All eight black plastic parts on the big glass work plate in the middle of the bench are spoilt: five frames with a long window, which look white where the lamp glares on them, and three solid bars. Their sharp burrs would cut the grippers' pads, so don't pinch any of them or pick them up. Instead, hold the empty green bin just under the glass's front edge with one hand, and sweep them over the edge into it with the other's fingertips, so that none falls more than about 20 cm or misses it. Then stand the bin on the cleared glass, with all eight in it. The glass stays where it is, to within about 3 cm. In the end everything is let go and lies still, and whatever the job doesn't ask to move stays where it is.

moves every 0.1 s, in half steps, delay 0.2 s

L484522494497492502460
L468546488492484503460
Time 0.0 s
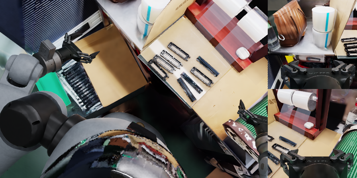C579 R615713280517562577597503477102e576662136 L455707339555559558571503430102e381659210

L461562481491480504460e501468476
L459564482491480504471e491462482
L461564478491482504483
L474540486494488502492
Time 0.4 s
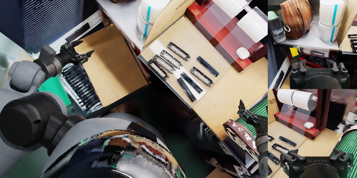C579 R615713280517562577597503477102e576662136 L449714338548562562577502437062e383657206

L474542486492486503500e487476499
L466552484492482503500e482472502
L460566476489482505500
L473544484492488503500
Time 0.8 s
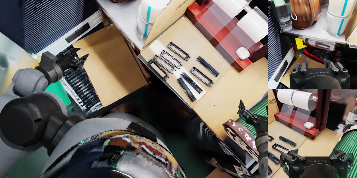C579 R615713280517562577597503477102e576662136 L442725335539567564585501447046e382652204

L475542488494488502500e489488505
L465550487492482503500e485486510
L458566477489480505500
L476542485494488502500
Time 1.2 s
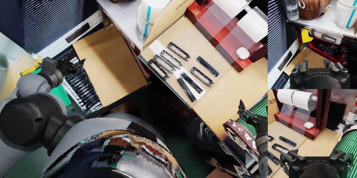C579 R615713280517562577597503477102e576662136 L436734332530571564590500457046e381650204

L474542486494488502500e491496508
L464552486492482503500e486496514
L458566477489480505500
L476542485492488503500
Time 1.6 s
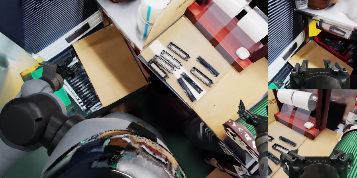C579 R615713280517562577597503477102e576662136 L430742330523574564594500465046e381650204

L475540488494488502500e493504512
L464552486493482504500e493508514
L458566480492480506500
L477542487494488502500
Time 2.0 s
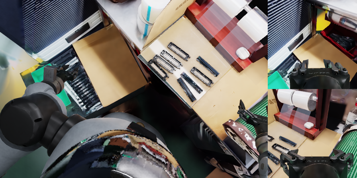C579 R615713280517562577597503477102e576662136 L422753326513578561598501478046e380652206

L474542486494488502500e496508512
L466552484492482503500e495514518
L458564480491480504500
L475540488492488503500
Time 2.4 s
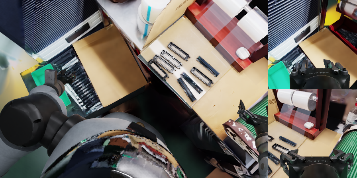C579 R615713280517562577597503477102e576662136 L416763323505581558599502489046e381655207

L471542486492486503500
L466552484492482503500e501520516
L458564477491480504500e499522520
L472542487495490503500
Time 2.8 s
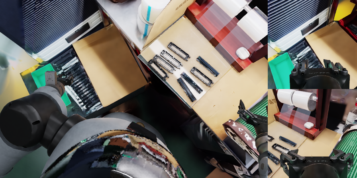C579 R615713280517562577597503477102e576662136 L411771322498583555600504498046e382659209

L475542488495488503500
L466552484492482503500
L462564479491478504500e511532519
L471544486492486503500e496516522
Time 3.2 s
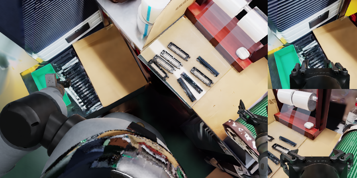C579 R615713280517562577597503477102e576662136 L403782318489586550599507510046e383663212

L476544489494488502500
L467554491493482504500
L463566484492478503500
L477546487494486502500e505520518
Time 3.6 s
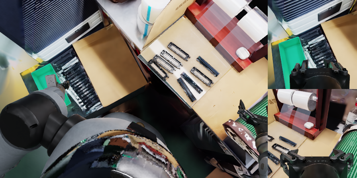C579 R615713280517562577597503477102e576662136 L397792316482588544597510522046e385669215

L473546489494486502500e504522524
L473558496496482501500
L472566494496480501500
L479548490495486503500
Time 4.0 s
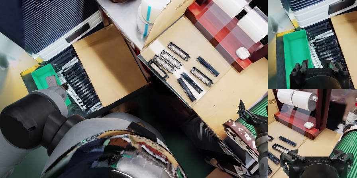C579 R615713280517562577597503477102e576662136 L392802314476589538594511533046e389675219

L481540493497488502500
L489538498497488499500e507520524
L489538495497488499500e503516527
L487528499498492501500
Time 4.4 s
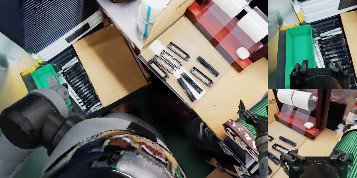C579 R615713280517562577597503477102e576662136 L388810314472590534590513541046e393681222

L491524497498494501500
L492520498498494501500
L497516499
L498514497500496500500
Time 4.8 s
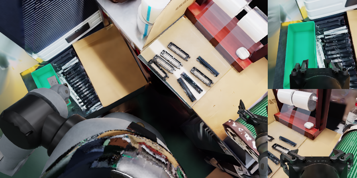C579 R615713280517562577597503477102e576662136 L386817313470590530587514547046e394684227

L498514497500496500500e496502515
L499516498499494498500e494502516
L494512502
L496506501
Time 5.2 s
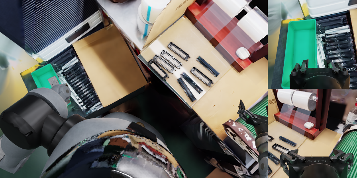C579 R615713280517562577597503477102e576662136 L386820313469591529586513550046e395686228

hold
hold
hold
L496516508
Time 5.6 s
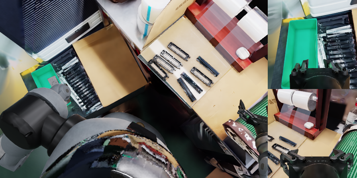C579 R615713280517562577597503477102e576662136 L385821313469591528585514551046e395686230

L489534512
L482552517
L477564516
L481542508
L480538506
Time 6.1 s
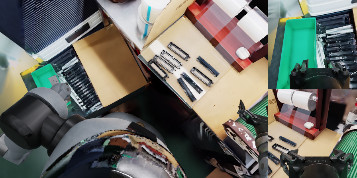C579 R615713280517562577597503477102e576662136 L384828317469591529585513551046e397689235

L482544509
L484544513
L486526500
L487520499497500502500
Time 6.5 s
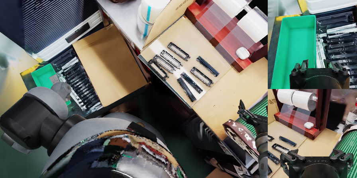C579 R615713280517562577597503477102e576662136 L381837320469591529585513551046e400694243

L492520506
L492520510
L492518503
L492516498
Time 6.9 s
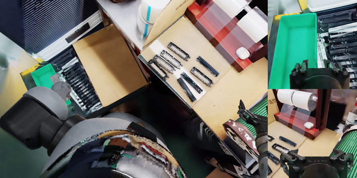C579 R615713280517562577597503477102e576662136 L379841321469591528585514550046e403696249

L494514502
L495512503
L493510504
L495510503
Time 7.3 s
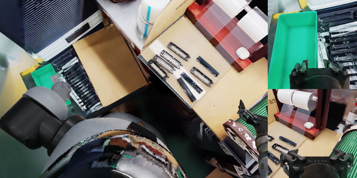C579 R615713280517562577597503477102e576662136 L378844321469591528585514551046e405697252

L496506501
hold
hold
hold
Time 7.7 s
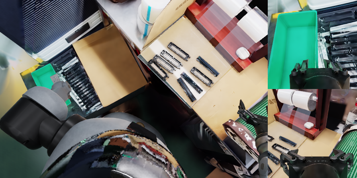C579 R615713280517562577597503477102e576662136 L378846322468591528585514551046e406698254

L500500500500502500460
L500500500500502500460
L498500501500500500465
L497500499500500500484
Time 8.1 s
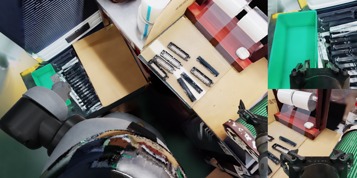C579 R615713280517562577597503477102e576662136 L378846322469591528585514550026e406698254

L500500500500500500494
L500500500500500500494
L500500500500500500494
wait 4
R500500500500500500468 L505478497500502500494
R500500500500500500468 L508456494501506502494
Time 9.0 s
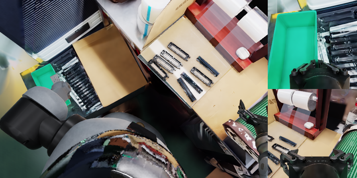C579 R615713280517562577597503477102e576662135 L378846322469591528585514550007e405697254

R500500500500500500476e527464494 L521438496503518501494
R500500500500500500492e539452493 L538432503503528498494
R498504497 L535450506503522498494
L539458505502526499494
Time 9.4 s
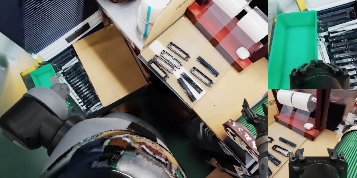C579 R616713280517561577597503476071e578659135 L379837319470591530589515543007e399693245

Re532456498 L544456502500536500494
Re542444498 L547452498502542499494
L551452497501540497494
L553452496501540497494
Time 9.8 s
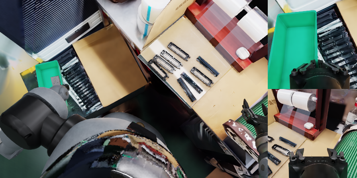C579 R616713280517561577597503476070e582654134 L386828318477590536596515523007e390686239

Re530460502 L551450497502540499494
Re535452503 L552452494502540499494e462458494
L555454492500540500494e463458498
L555456492499540498494
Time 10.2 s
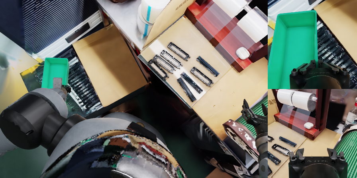C579 R615713280517561577597503476070e585649134 L395819317489591541599515495007e381676238

L556456494501540497494
Re525466505 L555456492502540499494
Re525466505 L560458489502540499494
L563458490501540497494
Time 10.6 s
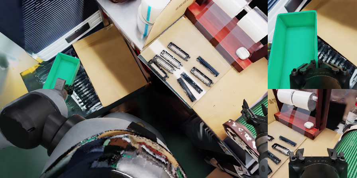C579 R615713280517561577597503476070e588646135 L404811315501591542593515467007e373668240

L563460490499540498494
L562462488500540500494
Re515480504 L563462487501540497494
R486504519497504502500e541476526 L564464484501540497494
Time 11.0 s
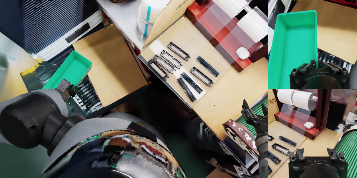C579 R615713280517562577597503477070e590643135 L414804313511591541582515445007e368660246

R473508535491508504500 L563464487500540500494e486474533
R455506552487508506500 L562466488499536498494e489480531
R452506561486510507500 L557468488501532497494
R459502551488506503500e552528574 L542476491502526499494
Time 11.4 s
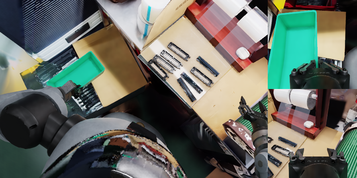C579 R613714284519565573596504471070e598641141 L427796310523591535560515422007e364654254

R461502553488508503500e513594566 L544476487499526498494
R456504560488512508500 L547474488499530498494
R455500559494510509500 L544474494502526499494
R461500557493510507500e499584592 L543476493500524500494
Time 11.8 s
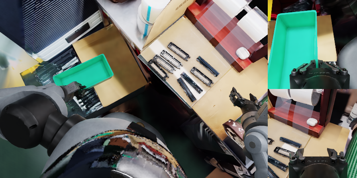C579 R605717293522574564593503464070e606651156 L435792308530591529543514411007e362650261

R463508556487514506500e515560613 L549474487499528498494
R465506552489510505500 L545474496501526497494
R463506553490510507500 L546474493501526497494
R463512553486514507500e497540615 L548472490500530500494
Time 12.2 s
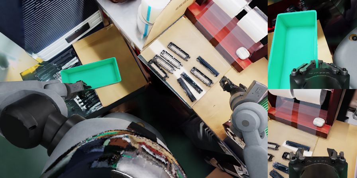C579 R597717304524579556590504456070e605670175 L443787306535591523526514404007e362648268

R463510549488510508500e507518604 L545474492502526499494
R468510550487510506500 L546474493501524497494
R466514549484514506500 L549474487499528498494
R462512547488512508500e533456603 L546474493501526497494
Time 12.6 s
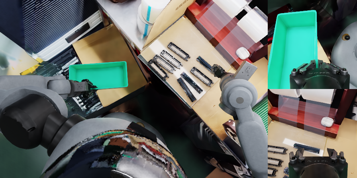C579 R590718314524585547586504449070e605676197 L450783304539591516507514401007e363646275

R472512545486512504500e553414604 L549474491501526497494
R476514547485514503500 L552476485500528500494e508512516
R481512544487512502500 L551476490502524499494
R476516543488512503500e503442592 L554476491501524497494
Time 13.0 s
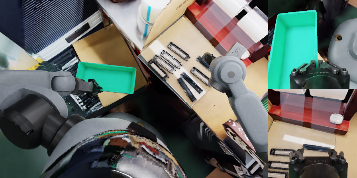C579 R581720324522590538581504442070e609669218 L458779301541591507488514402007e364646280

R473520549488512503500e490448593 L558476483499530498494
R477516544489510502500 L555476490501524497494
R478522543489510502500 L559476487501524497494
R472528545491512504500e469482569 L563478480499528498494
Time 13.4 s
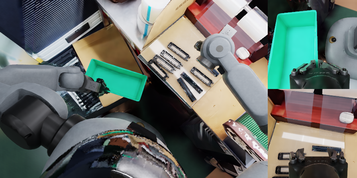C579 R574722334522593530577502437070e610658237 L468775299541591500469514406007e367650284

R473526539493510504500e475472560 L562476485499524496494
R481526539494508502500 L564478484501524497494
R478532543494508502500 L569482478501528497494
R473532539495508503500 L573478480499526496494
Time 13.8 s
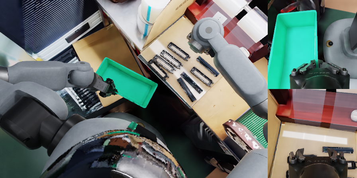C579 R567726343521595524574501433070e604654250 L477771296541591492453513413007e371656287

R483540526495508503500e478478539 L567480482501524497494
R491546516497506502500e485472532 L565482483501524497494e543556507
R503542512496504498500 L561484483499522498494e542552506
R502534506497504499500 L545488489499514498494
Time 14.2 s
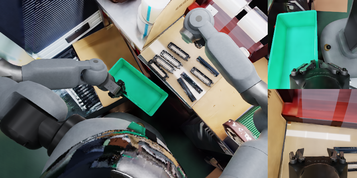C579 R561732351519596522572501431070e597653259 L490768292539591485437514423007e378665290

R500532500 L538490499501510497494
R506534494e498486508 L531492499499508498494
R506532491e499480510 L531492503502506499494
R513522494 L526494502
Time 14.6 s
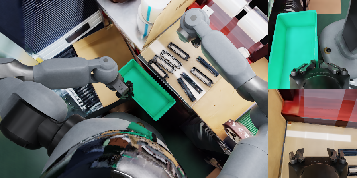C579 R561737354520596522572501430070e595652262 L497767290537591480430513430007e384672291

R508520494 L521494498499504498494
R506520494 L519494499
R504522492e497492507 L520494501
R504520492e497490507 L519494499499504498494
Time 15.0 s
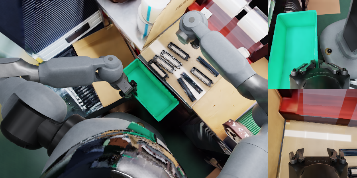C579 R561741354520596522572501430070e595649263 L501766291536591479428514432007e387675292

R508516494 L517496501
R507512496 L516496502e510514493
R506510494 L509496499e506510491
R504508492 L506496498
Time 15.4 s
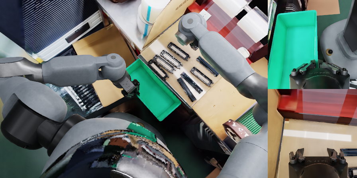C579 R561743353520596521572501430070e595648264 L504766291536591478426513434007e390677293

R504508492 L506496501
R504508492 L507496500
R506506494 L507496500
R505504497 L506496501
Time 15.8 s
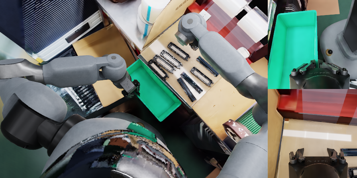C579 R561744353520596521571501430070e594648264 L504766291536591478426513434007e390678292

R503502498 L504496502
L503498501
hold
hold
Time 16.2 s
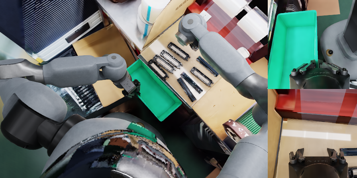C579 R561744353520596521571500429070e594649264 L504765291536590478426514434007e390678292

hold
R500504500
R500510500
R500514500
R499514503
R498510504
R498510504
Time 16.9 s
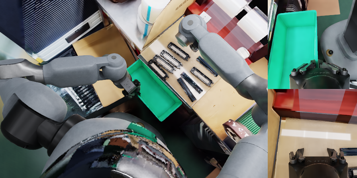C579 R562746352520596520571500429070e594649263 L504765291537590478426514434007e390678292

R499512503
R498510501
R498512501
R497514502
